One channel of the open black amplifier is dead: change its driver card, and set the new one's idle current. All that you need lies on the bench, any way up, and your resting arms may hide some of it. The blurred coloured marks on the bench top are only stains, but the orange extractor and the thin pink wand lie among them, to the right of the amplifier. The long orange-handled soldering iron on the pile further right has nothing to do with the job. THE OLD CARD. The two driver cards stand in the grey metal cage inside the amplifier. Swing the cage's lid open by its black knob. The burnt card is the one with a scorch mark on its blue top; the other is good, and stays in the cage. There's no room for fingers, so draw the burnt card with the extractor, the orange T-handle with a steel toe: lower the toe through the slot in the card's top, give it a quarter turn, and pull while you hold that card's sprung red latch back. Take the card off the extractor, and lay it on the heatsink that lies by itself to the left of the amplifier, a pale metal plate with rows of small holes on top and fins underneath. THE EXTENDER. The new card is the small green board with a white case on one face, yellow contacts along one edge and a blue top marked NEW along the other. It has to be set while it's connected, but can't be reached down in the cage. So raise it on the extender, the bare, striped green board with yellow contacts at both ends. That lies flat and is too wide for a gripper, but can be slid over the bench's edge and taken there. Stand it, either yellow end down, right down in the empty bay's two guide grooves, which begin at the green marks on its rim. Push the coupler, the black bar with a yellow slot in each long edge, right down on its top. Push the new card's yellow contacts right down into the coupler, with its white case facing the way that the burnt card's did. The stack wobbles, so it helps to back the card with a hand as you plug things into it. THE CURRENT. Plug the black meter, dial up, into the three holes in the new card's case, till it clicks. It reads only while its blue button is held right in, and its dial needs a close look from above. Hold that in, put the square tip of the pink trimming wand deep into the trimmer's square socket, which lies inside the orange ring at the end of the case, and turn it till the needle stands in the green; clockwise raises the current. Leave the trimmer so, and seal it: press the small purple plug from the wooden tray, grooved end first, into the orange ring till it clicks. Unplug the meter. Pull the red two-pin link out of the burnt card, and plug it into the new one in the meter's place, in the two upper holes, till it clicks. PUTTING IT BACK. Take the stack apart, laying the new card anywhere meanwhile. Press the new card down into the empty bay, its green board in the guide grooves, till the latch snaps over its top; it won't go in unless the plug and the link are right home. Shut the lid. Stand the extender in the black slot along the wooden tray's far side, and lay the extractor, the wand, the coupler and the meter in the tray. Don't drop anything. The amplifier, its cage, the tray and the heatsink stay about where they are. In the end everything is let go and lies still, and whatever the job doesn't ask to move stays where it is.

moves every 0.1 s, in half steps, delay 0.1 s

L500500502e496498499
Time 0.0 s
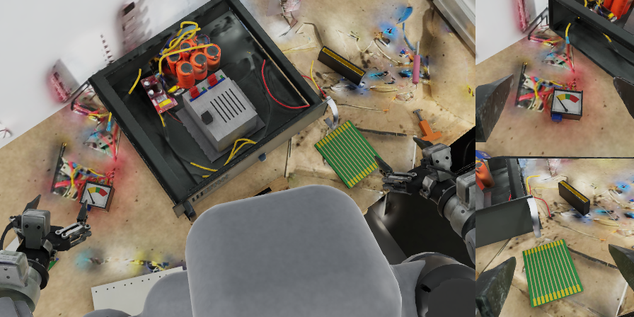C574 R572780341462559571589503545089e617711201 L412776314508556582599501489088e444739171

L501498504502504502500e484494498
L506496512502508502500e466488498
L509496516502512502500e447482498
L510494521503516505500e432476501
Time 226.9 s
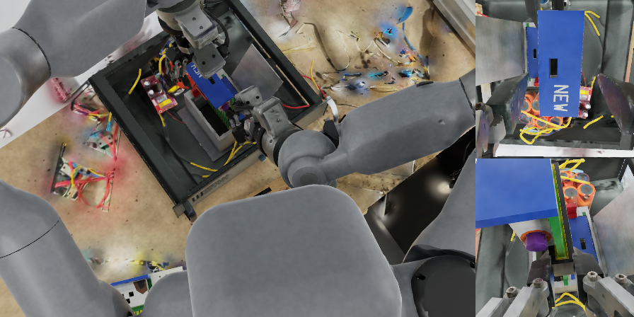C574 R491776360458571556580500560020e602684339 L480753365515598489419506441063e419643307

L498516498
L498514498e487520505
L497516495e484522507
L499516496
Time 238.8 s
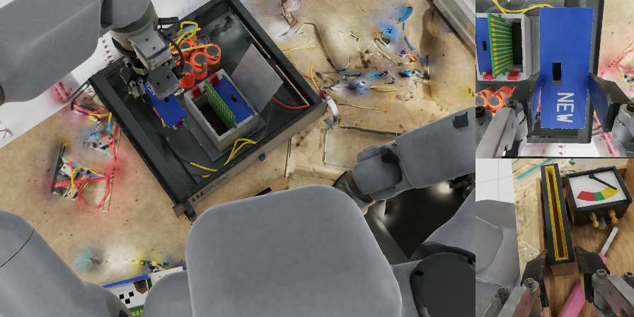C574 R515815294440570462446500584029e616689329 L460754354510598486419500441041e409639297

R524446540500510498500
R509438553500522498500
R486434561500532498500
R476438560500538498500
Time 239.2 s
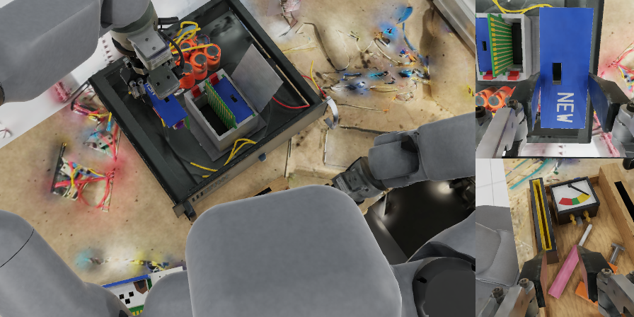C574 R518805302437571468455501589032e624682321 L460754354510598486419500441041e409639297

R468442559500538498500
R466448560500538500500
R467456558502538500500
R468462559502538498500
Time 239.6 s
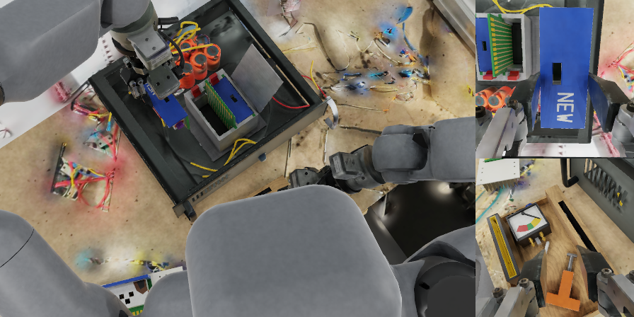C574 R512795315432572486482502598032e630679313 L460754354510598486419500441041e409639297

R469466555500538498500
R467468556500536498500
R467470554498536498500
R468470552498536498500
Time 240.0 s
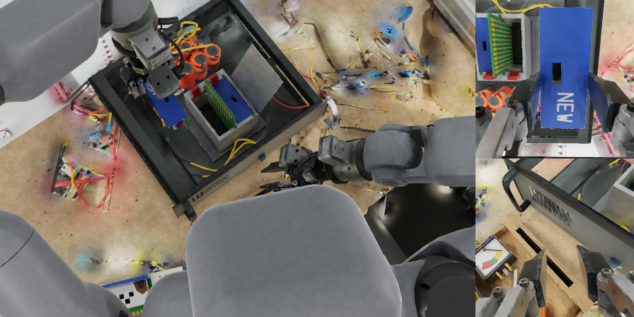C574 R507788328432573506511502599032e631679312 L460754354510598486419500441041e409639297

R468470550500536498500
R467470548500534498500
R465472547500534498500
R464472549500534498500
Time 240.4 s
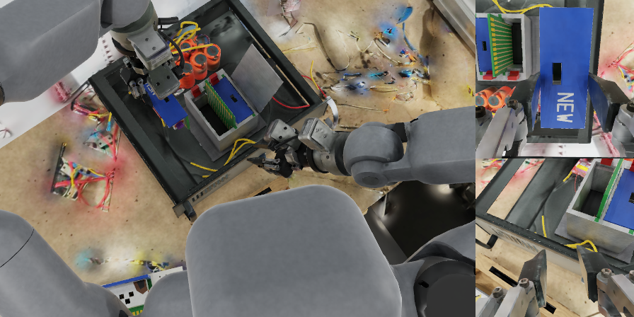C574 R501783340438575525539502592032e626679319 L460754354510598486419500441041e409639297

R462476549498534498500
R462480551500534498500
R462488553500534498500
R462498553500536498500
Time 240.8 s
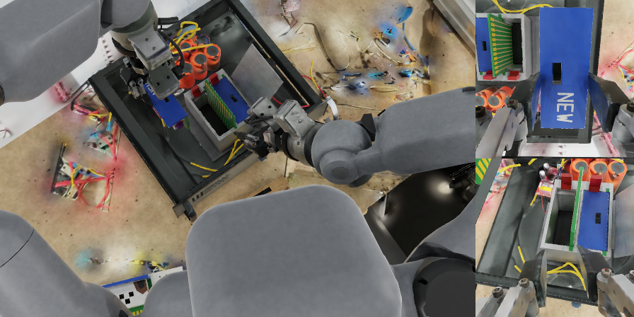C574 R495779351449576540563501578032e614680330 L460754354510598486419500441041e409639297

R461508557500534498500
R462514549498528498500e426534547
R474512533500518500500
R477518519500506502500
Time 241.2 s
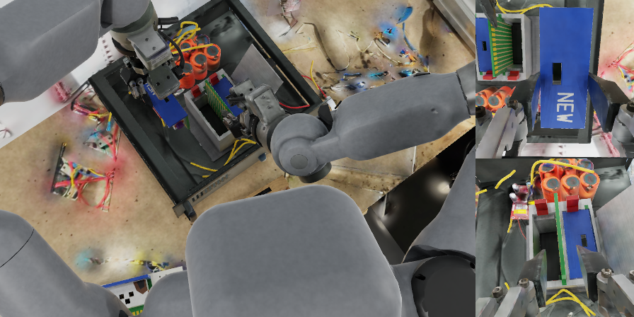C574 R489780362461577551579500561032e600684340 L460754354510598486419500441041e409639297

R484528515
R486528517
R493520511
R494518507
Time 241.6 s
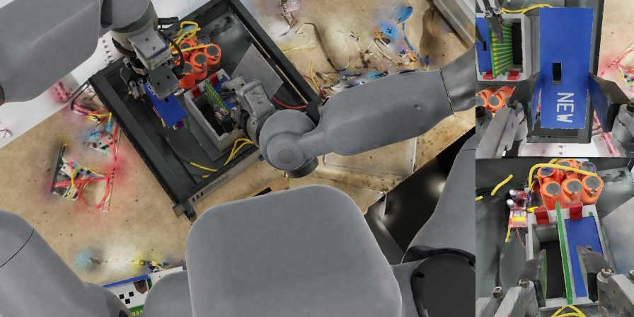C574 R486783366461576551580501560032e596687342 L460754354510598486419500441041e409639297

R494518507
R493518505
R495516505
R495514503e484498507
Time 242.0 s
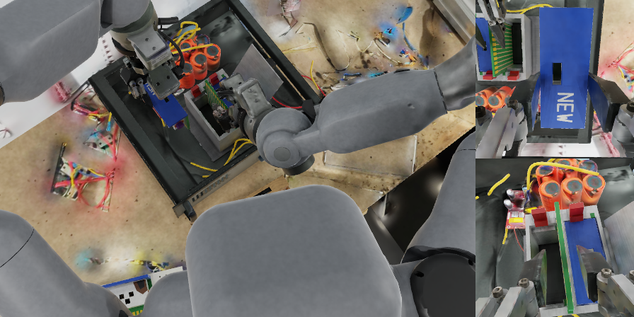C574 R485786367461577551580501560032e595688343 L460754354510598486419500441041e409639297

R497514505e484496507
R497512505
R497508505
R498506502
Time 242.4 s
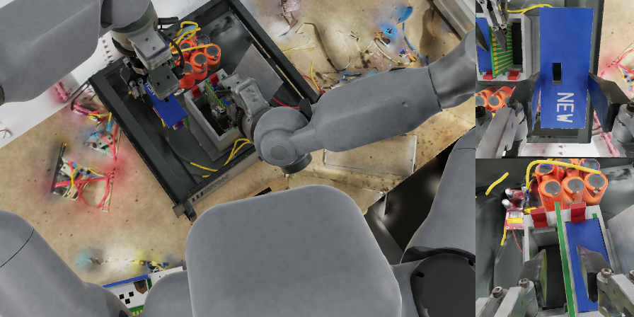C574 R484788369461577551580500560032e593688343 L460754354510598486419500441041e409639297

R498506498
R501504496
R501504496
R501504496
R501504496
R501504496
hold
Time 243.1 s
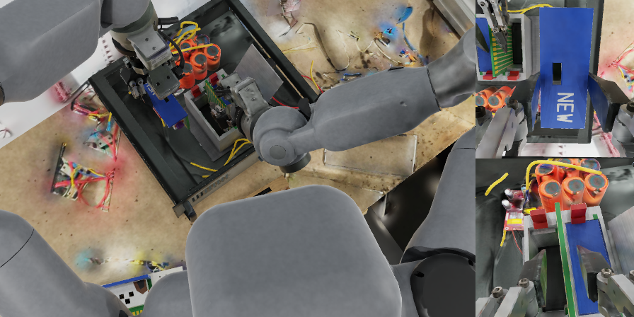C574 R484788369461577551580500560032e592688344 L460754354510598486419500441041e409639297

hold
hold
hold
R502500500500500498468
R504498501500500498468
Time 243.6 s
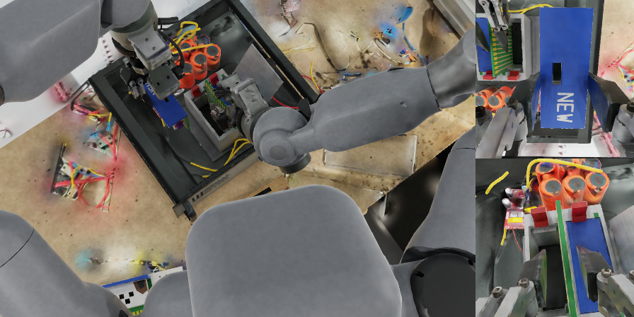C574 R484789369461577551580501560028e592688344 L460754354510598486419500441041e409639297

R502498500500500500478
hold
hold
hold
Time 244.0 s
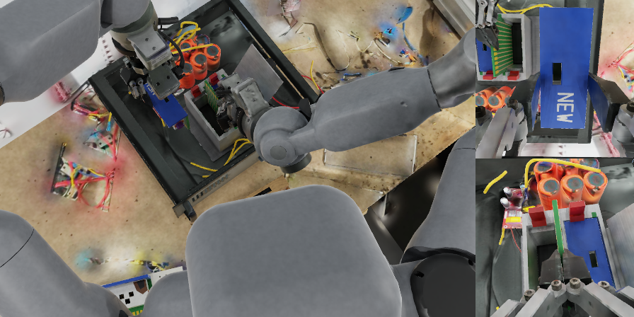C574 R484789369462577551580500560005e593688343 L460754354510598486419500441041e409639297

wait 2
R498474500
R498450500
R498434500
R498430502
R497428503
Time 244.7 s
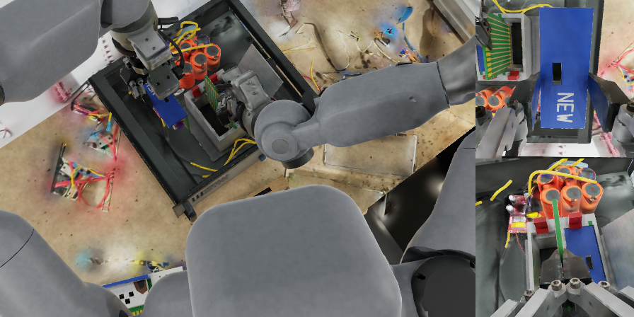C574 R485780368462577551580500560005e595683342 L460754354510598486419500441041e409639297

R497428503
R502424498502496500496
R508420494502492500496
R512428494504492501496
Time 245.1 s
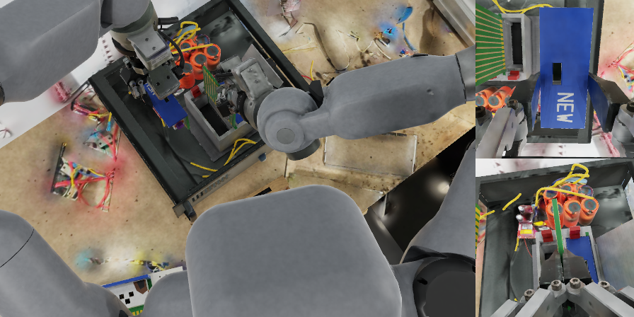C574 R485767367461578549579500562005e600677339 L460754354510598486419500441041e409639297

R526448483503484503496
R543466464502474500496
R550480470500480500496
R545486471500480500496 L524514512502500502490
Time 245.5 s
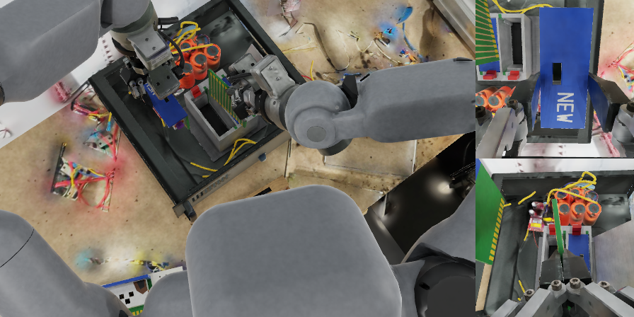C574 R490758361453577544569500573005e612673330 L460754354510598486419500441041e410639297

R548490468500476500496 L547530521505500503490
R550494470500478500496 L559534521505502503490
R550502470500480500496 L557532521505500503490
R551508466500478500496e558506423 L559532528505500503490
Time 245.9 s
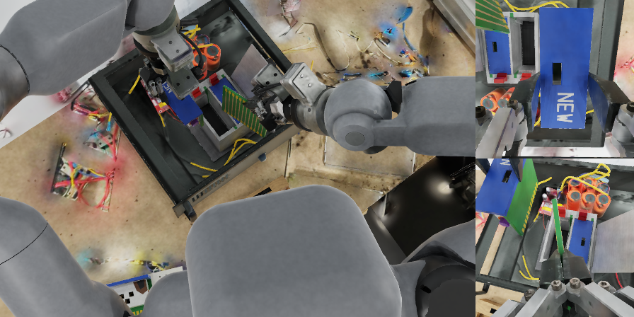C574 R499756353446577534554500584005e626675317 L468759358508599489420500440041e415641303

R548512468500478500496e549504427 L556530525505500503490e528532539
R547514472500480498496 L547532521e517538535
R543516475500482500496 L538532513502500500490
R536514477500486500496 L530528511
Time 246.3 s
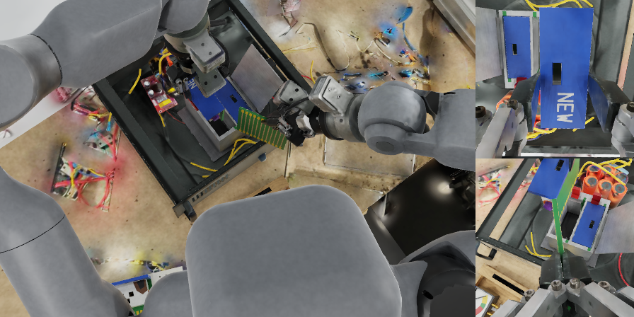C574 R507759346441577524538500592005e636677303 L477765362506599492420500440041e421646309

R530512484500490500496 L525522510502502500490
R520508492500492500496 L517514508e491532514
R512504501 L509514504e481538512
R506500508e498486500 L510516500
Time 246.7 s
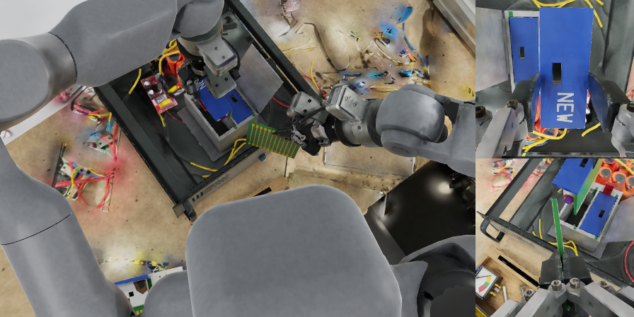C574 R512761341439577519530500595005e640681295 L480770364505600493419499441041e422650313

R503500507e497482503 L506516499
R502500509 L504514501
R502500509 L504512501e487526505
R503500507 L502512500e484532507
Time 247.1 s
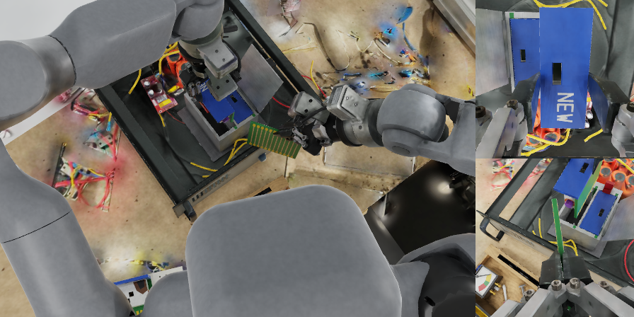C574 R512761341439577519530501595005e640679295 L481773364505600493419500441041e421654314

R503500507 L506512499
R503498507 L506510501
R502498509e497486503 L504504501
R503500507e497486503 Le496510501
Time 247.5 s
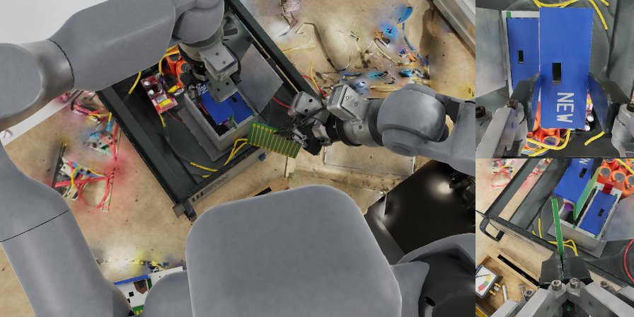C574 R512761341439577519530501595005e640679295 L481775364505600492420500441041e419658315

R503500507 Le496508501
R502500509 L504500499
R501500506
R501500506
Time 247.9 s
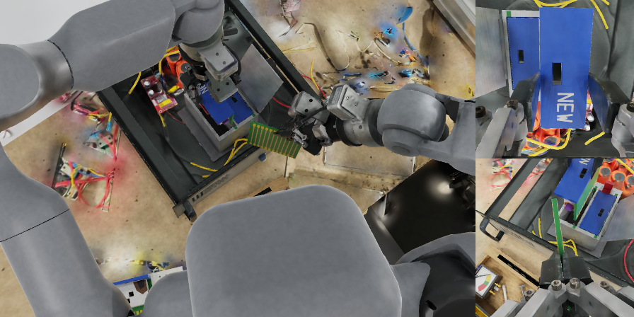C574 R512761342439577519530500595005e640677295 L481775364505600493420500441041e418659315

R503500507
R503500507
R503500507
R503500507
R503500507
R501500504
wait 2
L502506498502500498490
L502510498503502495490
L499510496502502492490
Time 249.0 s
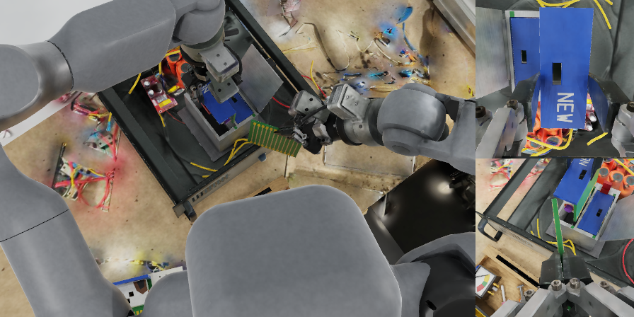C574 R512761342439577519531500595005e640677295 L482775364506600494419502441041e418659315

L497510497
L498512498e487522501
L498512498e489524504
L501510494
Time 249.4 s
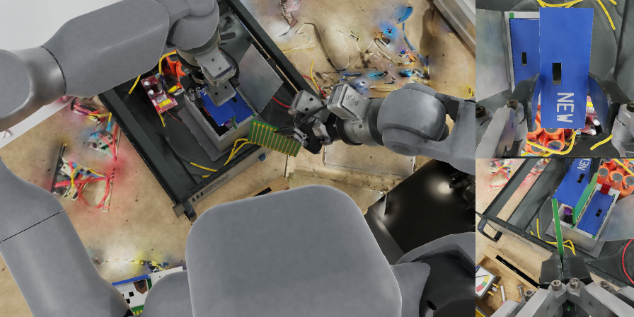C574 R512761342439577520531500595005e640677295 L482778364509599494419504441041e415662314

L503508497
L503506497
L500508498
L500510500e493522503
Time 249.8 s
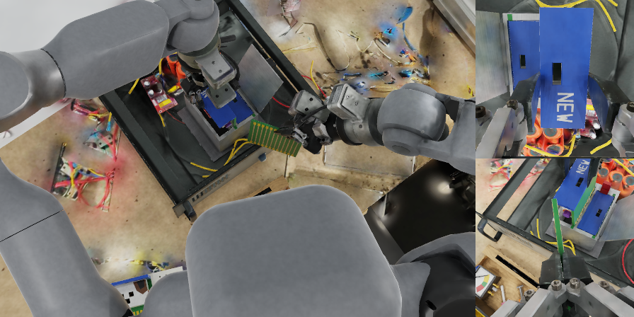C574 R512761342439577520531500595005e640677295 L482779364509599494419504441041e414664315

L500510500e491524502
L500508502495500497490
L499506506491500494490
L498508508490498492490
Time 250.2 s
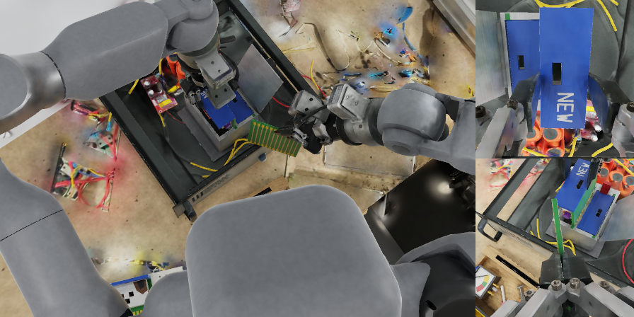C574 R512761342439577520531500595005e640677295 L481781364510599493419504442041e413667315

L499506506493498494490
hold
hold
hold
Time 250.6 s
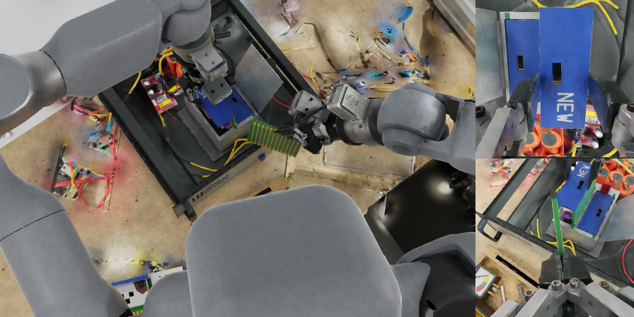C574 R512761342439577520531500595005e640677295 L481782365513599489419504441041e413670316

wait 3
L500516502
L500534502498500498490
L500528502
L500526502
L502526500
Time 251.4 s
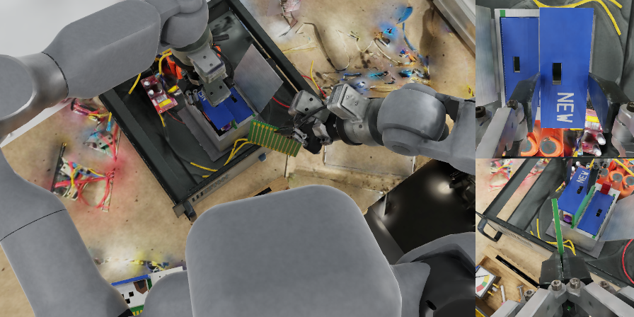C574 R512761342439577520531500595005e640677295 L481786365514598488420504441041e413673317

L502530500
L502522500e497526503
L502522500e495528503
L502518498
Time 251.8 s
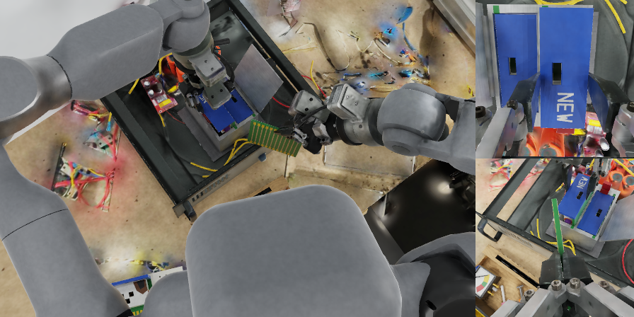C574 R512761342439577520531500595005e640677295 L481790365514598488419504441042e413676317

L500516498
L500516498
L500518498
L500518498
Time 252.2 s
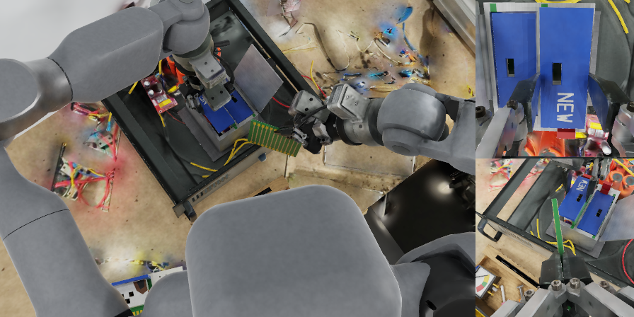C574 R512761342439577520531500595005e640677295 L481792365514598488419504441041e413678318

L500514498e500518502
L500512498e500516502
L500506498
hold
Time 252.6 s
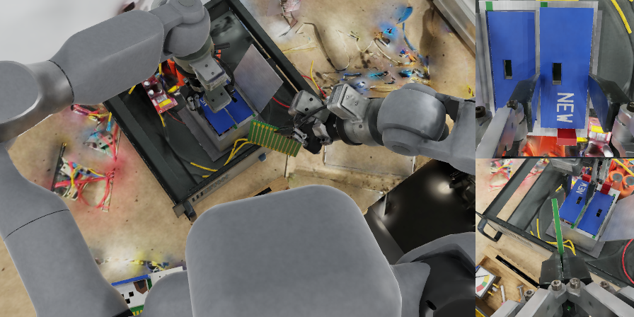C574 R512761342439577520531500595005e640677295 L481794365514598488419504441042e413680318

hold
L500502500500500500514
L500502500500500500508
L500502500500500500506
hold
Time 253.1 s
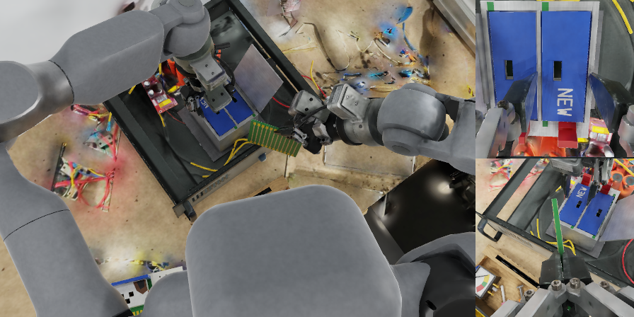C574 R512761342439577520531500595005e640677295 L481794365514598488419505441048e413680318

hold
hold
L498484498
L498464498
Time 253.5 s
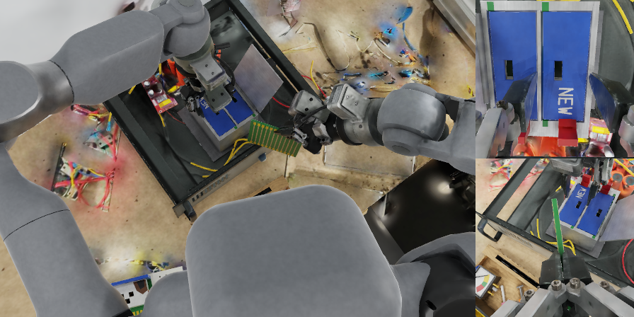C574 R512761342439577520531500595005e640677295 L481794365514598488419504441049e413680318

L500470500
L500486502
hold
hold
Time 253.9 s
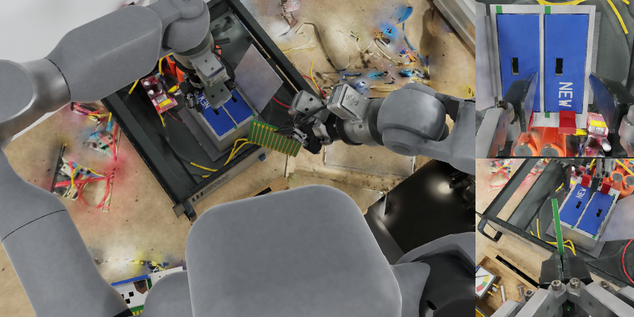C574 R512761342439577520531500595005e640677295 L481790365514598488419505441049e412678317

L495502503498500502471
L490506510497500503471
L491506512499500504479
L492508510499500506493
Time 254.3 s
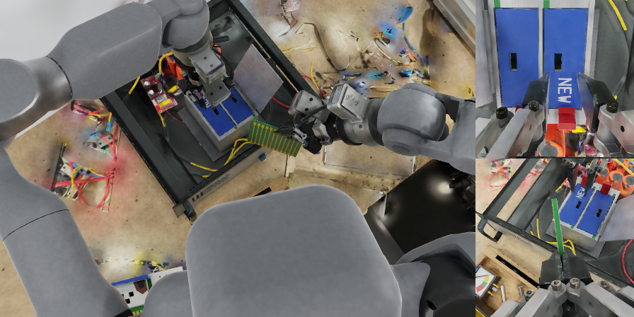C574 R512761342439577520531500595005e640677295 L480790366513598487419503441024e413678318

L489508512497500505500
L492514508
L493516505
L498512500
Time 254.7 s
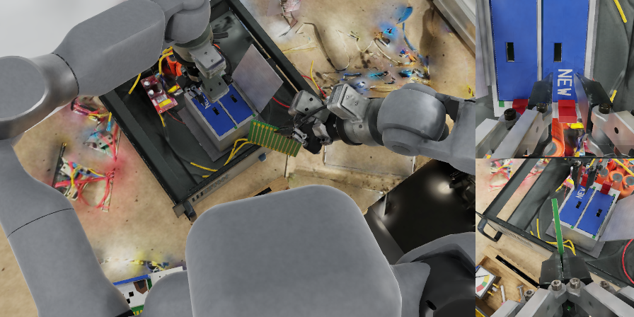C574 R512761342439577520531500595005e640677295 L479792368511598486420500441020e415679319

L500510500
L500512502
L500514500e498518502
L498514500e498520502
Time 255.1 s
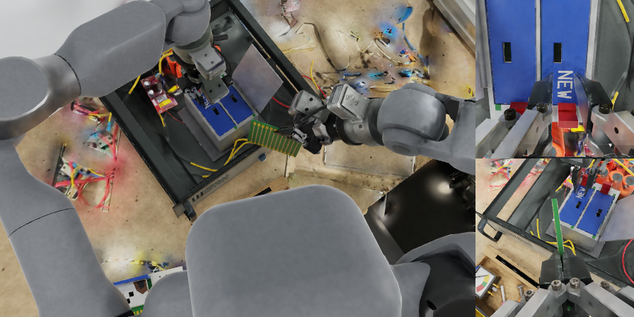C574 R512761342439577520531500595005e640677295 L479794368511598486419500441020e415681319

L502512500
L498510502
L500506502
L500504502
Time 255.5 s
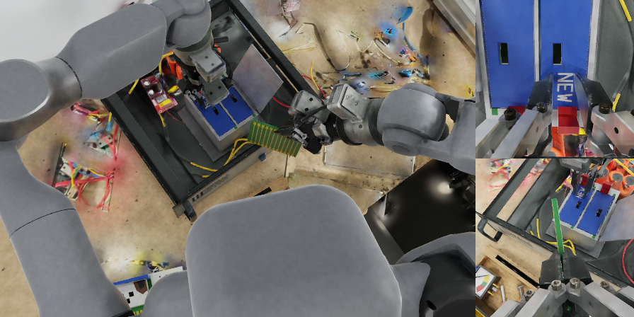C574 R512761342439577520531500595005e640677295 L479795368511598486419500441020e415682319

L500504502
L500504500
L498506500
L498506500
L500504500
L500504500
R501500486498486502496 L500476500
R501498469496470501496 L500448500
R505498470496466501496 L492428498
R504498472498466502496 L483428494
R501504476498472500496 L459450481
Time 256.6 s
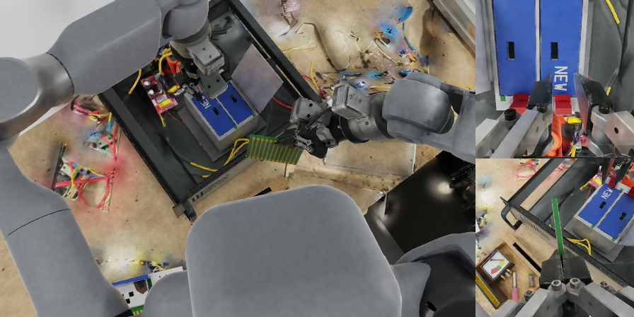C574 R512761336436577504510503599005e639676295 L477786368511598486420500441020e413678317

R497506479500476500496 L445468471
R497508479500476500496e481464529 L441482468e461458465
R491516475498476500496e473460539 L442482467e467454464
R489520477500476498496 L438478466
